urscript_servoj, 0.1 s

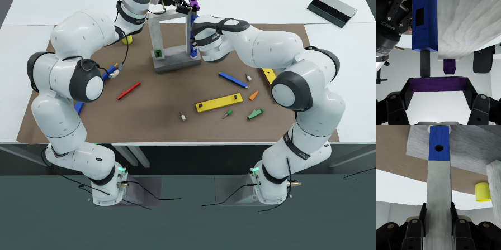R joints 14 14 24 -113 84 184 92, 632 -36 184, 62 48 -62, -61 79 0, 29. L joints -18 15 -12 -91 -66 132 -91, 653 -27 363, 21 -87 -44, 97 23 1, 71. Camera -226 3 1034, 40 0 -92, -1 -100 0
servoj([0.2465, 0.2531, 0.4176, -1.9799, 1.4715, 3.2134, 1.5990]) # right
rq_move(171) # right
servoj([-0.3076, 0.2599, -0.2106, -1.5861, -1.1537, 2.3009, -1.5844]) # left
rq_move(48) # left

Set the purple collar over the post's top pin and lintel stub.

servoj([0.2506, 0.2497, 0.4126, -1.9904, 1.4509, 3.2115, 1.6181]) # right
rq_move(254) # right
servoj([-0.3042, 0.2599, -0.2124, -1.5911, -1.1685, 2.3002, -1.5739]) # left
rq_move(164) # left
